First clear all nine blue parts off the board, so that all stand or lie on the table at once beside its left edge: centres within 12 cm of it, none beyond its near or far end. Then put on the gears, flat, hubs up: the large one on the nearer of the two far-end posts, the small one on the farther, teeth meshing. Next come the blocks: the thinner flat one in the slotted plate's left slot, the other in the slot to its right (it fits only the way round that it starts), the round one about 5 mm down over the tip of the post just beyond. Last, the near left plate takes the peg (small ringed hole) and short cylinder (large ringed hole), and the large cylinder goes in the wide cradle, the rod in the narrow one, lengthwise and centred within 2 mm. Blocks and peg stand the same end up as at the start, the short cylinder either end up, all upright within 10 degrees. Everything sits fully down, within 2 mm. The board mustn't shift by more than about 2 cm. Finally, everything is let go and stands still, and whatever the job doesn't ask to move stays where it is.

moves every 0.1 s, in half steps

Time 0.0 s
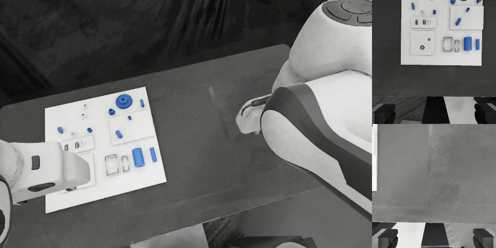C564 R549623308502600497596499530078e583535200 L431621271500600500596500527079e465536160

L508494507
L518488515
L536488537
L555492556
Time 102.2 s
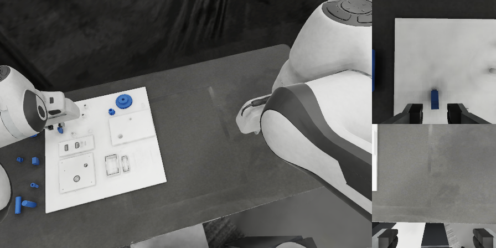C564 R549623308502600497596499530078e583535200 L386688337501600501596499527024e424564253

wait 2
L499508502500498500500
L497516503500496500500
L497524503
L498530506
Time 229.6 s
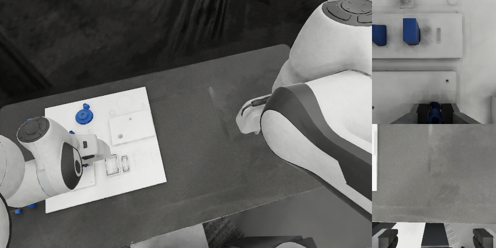C564 R549623308502600497596499530078e583535200 L414693306500600502597499526012e436549244

hold
hold
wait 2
L501500498500500500514
L501500498500500500513
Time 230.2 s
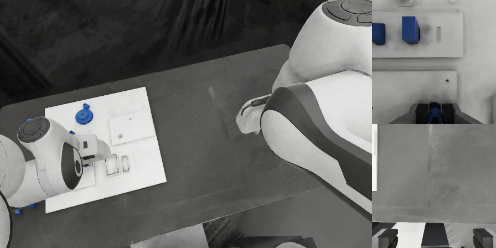C564 R549623308502600497596499530078e583535200 L414694305500600501597499526019e436550244

L500500500500500500510
L499494504
L498492506
L497490508
L498474506
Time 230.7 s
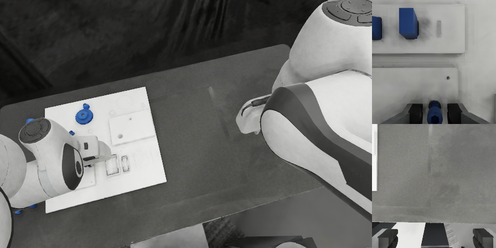C564 R549623308502600497596499530078e583535200 L415694305501600501597499526024e436550244

L499456504
L491428495
L484406484
L465412461
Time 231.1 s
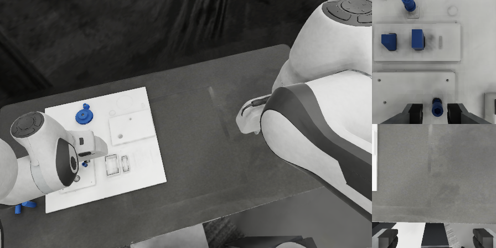C564 R549623308502600497596499530078e583535200 L413687306500600502596499526024e437546240

L448428441
L438448427
L430468418
L430482418
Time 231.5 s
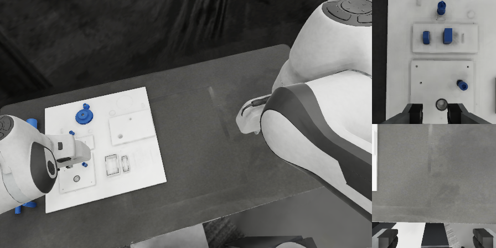C564 R549623308502600497596499530078e583535200 L403679298499600502596500527024e436541232

L434490421
L435492423
L434494425
L437494428
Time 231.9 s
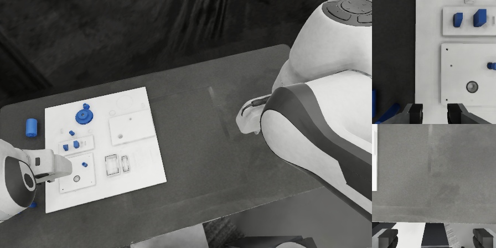C564 R549623308502600497596499530078e583535200 L392679288500600500596500527024e433540228

L440496434
L448496441
L458498450
L470498463
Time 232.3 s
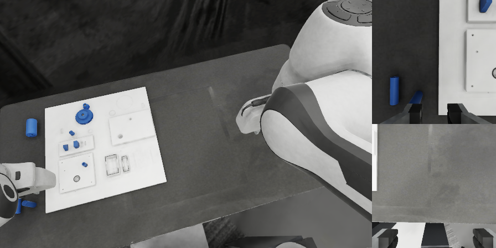C564 R549623308502600497596499530078e583535200 L383679279500600500596500527024e430539225

L478502472503504499500
L483506475
L484510478
L485512480
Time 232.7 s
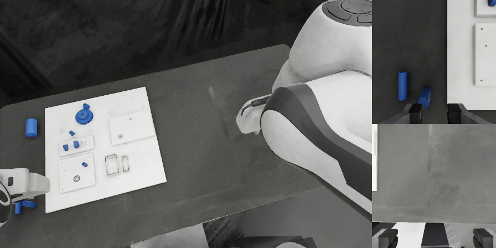C564 R549623308502600497596499530078e583535200 L381680276501600500597499526024e428539224

L485514480
L490514486
L492518491
L494522494
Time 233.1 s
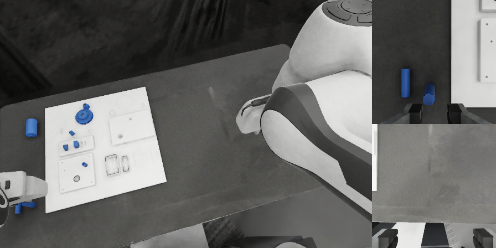C564 R549623308502600497596499530078e583535200 L379681275501600499597499526024e427540224

L495524496
L495520496
L494516498
L494512500
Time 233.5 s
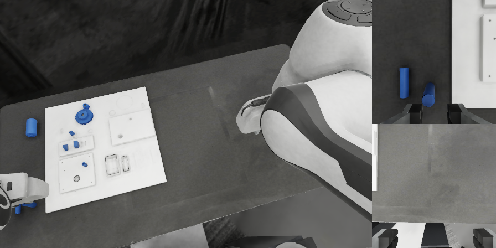C564 R549623308502600497596499530078e583535200 L380682274502600499597499526024e427540225

L494510500
L494508500
L494508500
L496508499
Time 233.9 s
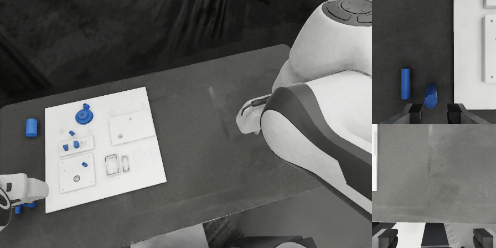C564 R549623308502600497596499530078e583535200 L379683274501600500597499525024e426541225

L498506499
L502504501
hold
hold
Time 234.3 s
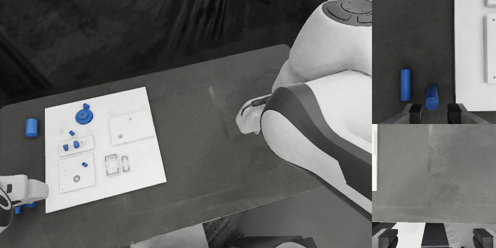C564 R549623308502600497596499530078e583535200 L379684274501600501597499525024e425541226

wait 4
L496500501
L491504501
L491504501
L493504502
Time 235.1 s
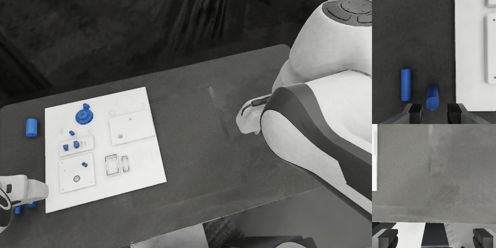C564 R549623308502600497596499530078e583535200 L378684274501600501597499525024e425541226

L492514504
L494522506
L494526506
L493528508
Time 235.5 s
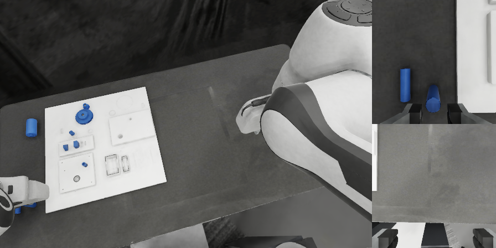C564 R549623308502600497596499530078e583535200 L378686273501600501597499525024e424542227

L493528508
L493526508
L493522508
L494520506
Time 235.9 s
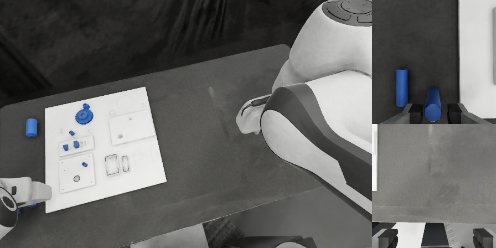C564 R549623308502600497596499530078e583535200 L378689273501600501597499525024e422544229

L496518507
L496514507
L496510507
L494506506
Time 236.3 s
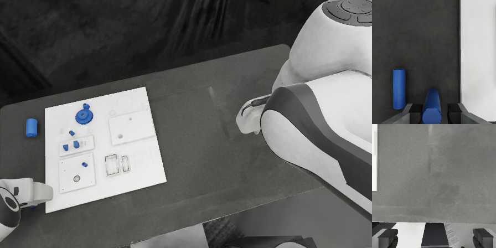C564 R549623308502600497596499530078e583535200 L378690273501600501597499525024e421545230

L494504506
L494504506
L496502505
hold
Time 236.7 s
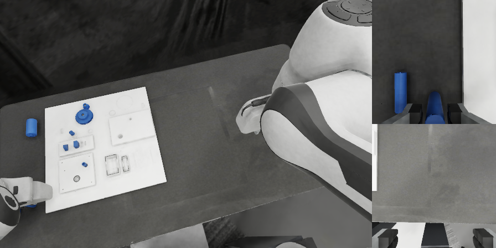C564 R549623308502600497596499530078e583535200 L377691274501600501597499525024e421546230

hold
hold
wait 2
L501500498500500500494
L501500498500500500494
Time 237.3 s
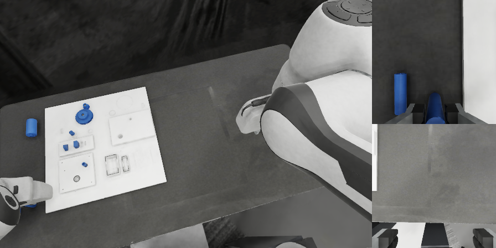C564 R549623308502600497596499530078e583535200 L377691274501600501597499525018e421546230

L501500498500500500490
L501500498500500500491
L501500498500500500494
L501500498500500500495
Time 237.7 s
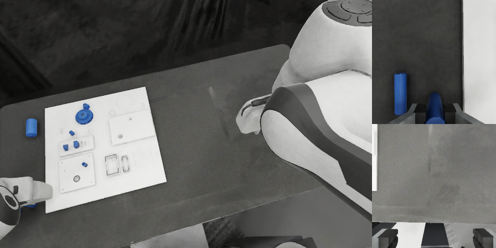C564 R549623308502600497596499530078e583535200 L377691274501600501597499525016e421546230

L503484497500500500504
L508468496
L526446511
L546428522
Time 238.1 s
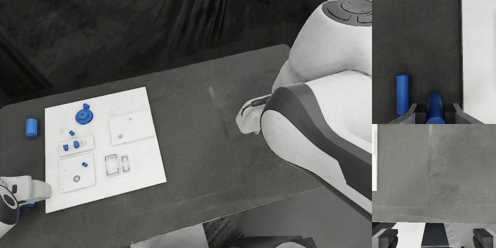C564 R549623308502600497596499530078e583535200 L378689276500600502597499524016e422545230

L571432534
L589442542
L595458542
L598472541496494499500
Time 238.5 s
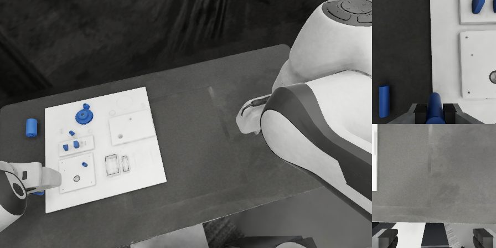C564 R549623308502600497596499530078e583535200 L388682284501600503597498523016e429541228

L595482538496494501500
L588486534496494501500
L580490531496496501500
L570490525
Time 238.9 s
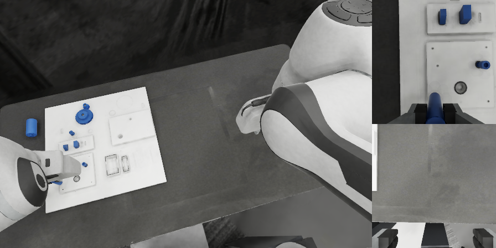C564 R549623308502600497596499530078e583535200 L400682291501600503597498524016e434540230

L559490520
L544490513497496501500
L534498507497496503500
L526504504497496503500
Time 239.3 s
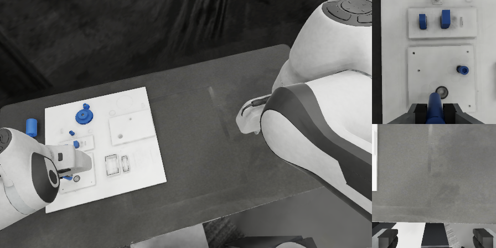C564 R549623308502600497596499530078e583535200 L406682294502600503597498523016e436540231

L520510503497496503500
L518514502497496503500
L514514503
L509516503
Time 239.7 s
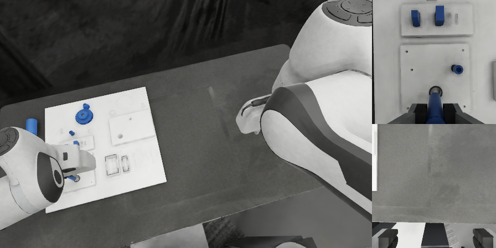C564 R549623308502600497596499530078e583535200 L409683294502600501597498524016e436541232

L505518504
L503520505
L501516504
L500510506
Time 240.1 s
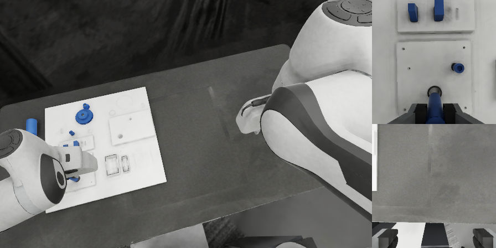C564 R549623308502600497596499530078e583535200 L409685293502600501597498524016e436542234

L500506506
L499502508
L499502508
L499502508
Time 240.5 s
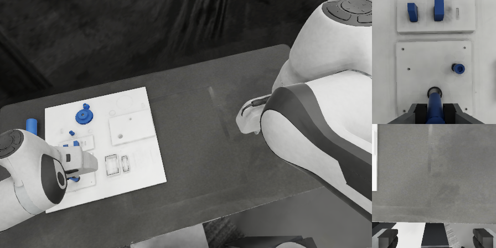C564 R549623308502600497596499530078e583535200 L409686294502600501597498524016e436542234

L500502506
hold
hold
hold
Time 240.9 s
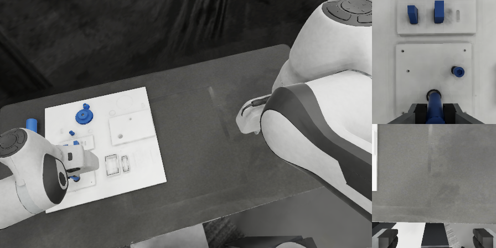C564 R549623308502600497596499530078e583535200 L409686295500600501597499525016e436543235

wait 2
L500502500
L500504500
L500506500
L500508500
